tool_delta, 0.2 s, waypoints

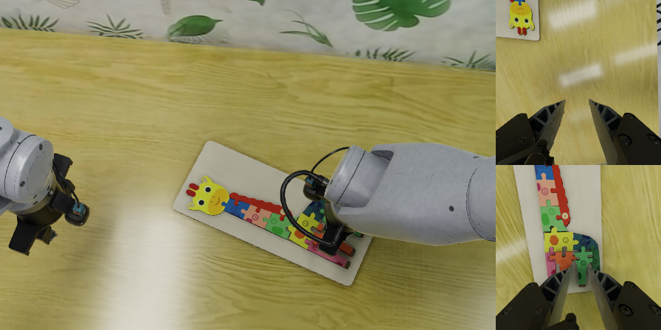R 144 1041 282, -2 99 12, 48 -9 87, 25. L -283 962 260, 0 100 0, -33 0 -94, 37. Camera 1084, 0 94 34, 100 0 0

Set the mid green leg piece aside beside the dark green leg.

R490504509500500501499 L500499500500500500499
